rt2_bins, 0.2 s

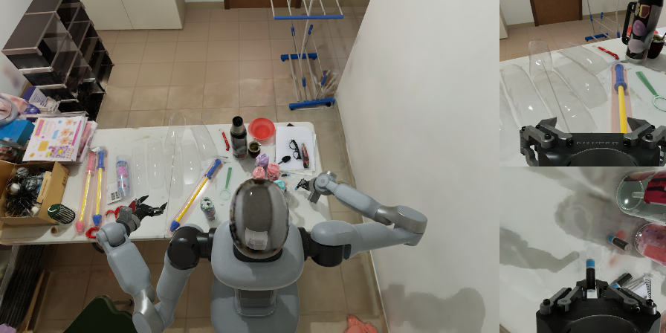R 430 -247 54, 40 25 -88, 34 85 39, 14. L 299 470 197, 76 -29 -58, -36 -93 0, 102. Camera -190 14 1410, 48 1 -88, 0 -100 -1

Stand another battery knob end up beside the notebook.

0 123 134 130 114 109 145 255 128 128 128 128 128 128 0
